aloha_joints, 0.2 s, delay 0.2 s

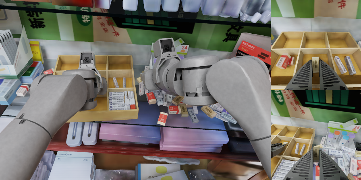R joints -24 -17 -19 -93 44 -61 -27, 726 -142 107, 74 10 -67, 13 -99 0, 19. L joints 12 -12 14 -47 -15 37 23, 780 46 27, 73 -1 -68, 0 -100 0, 22. Camera 241 -21 568, 67 -11 -74, -11 -99 6
[0.206, -0.206, 0.243, -0.820, -0.262, 0.650, 0.396, 0.19, -0.427, -0.296, -0.340, -1.630, 0.771, -1.070, -0.471, 0.16]

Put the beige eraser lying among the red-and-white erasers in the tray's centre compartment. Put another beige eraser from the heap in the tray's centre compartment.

[0.254, -0.199, 0.244, -0.976, -0.265, 0.757, 0.421, 0.28, -0.427, -0.296, -0.340, -1.630, 0.771, -1.070, -0.471, 0.12]
